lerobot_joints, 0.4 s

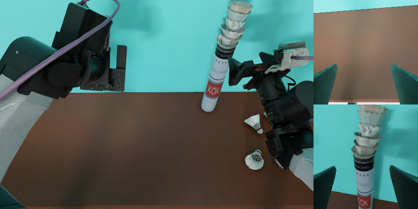R joints 9 74 52 37 -3 1, 434 -231 377, 95 20 25, 21 -98 0, 87. L joints -32 101 129 -74 -25 -18, 368 149 364, 75 2 -66, -4 -100 -8, 87. Camera -7 -2 770, 59 2 -81, 1 -100 -1
{"right_j1.pos": 9.2, "right_j2.pos": 74.1, "right_j3.pos": 52.0, "right_j4.pos": 36.6, "right_j5.pos": -2.7, "right_j6.pos": 0.6, "right_grip.pos": 100, "left_j1.pos": -32.5, "left_j2.pos": 101.5, "left_j3.pos": 129.0, "left_j4.pos": -74.2, "left_j5.pos": -25.0, "left_j6.pos": -18.3, "left_grip.pos": 99}

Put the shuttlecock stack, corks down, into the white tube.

{"done": true}
